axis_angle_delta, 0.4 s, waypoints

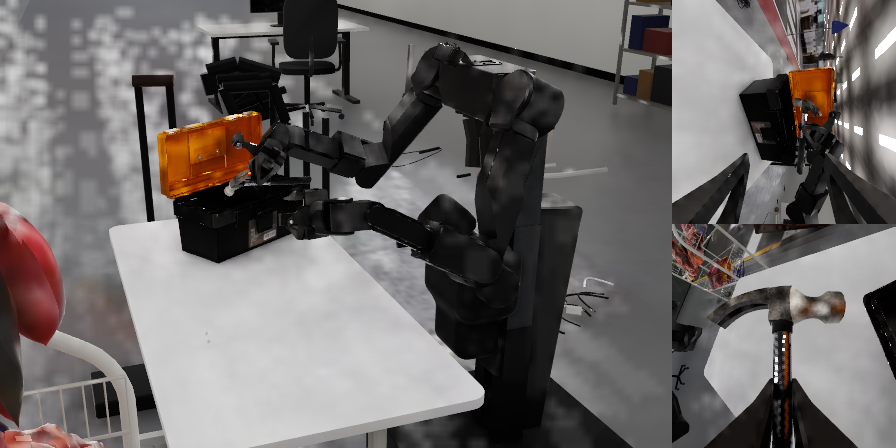R 505 -221 218, 49 71 -50, 31 -68 -66, 13. L 512 80 238, 43 -88 -19, -3 -22 97, 59. Camera 980 1692 822, -32 -88 -34, -94 34 0

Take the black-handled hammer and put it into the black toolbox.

right position: 1.4 -9.4 -0.8; rotation: -0.94 -0.29 0.19 26.2; gripper: 0.0
left position: -1.7 5.6 -1.3; rotation: 0.95 0.02 0.31 10.7; gripper: 6.0
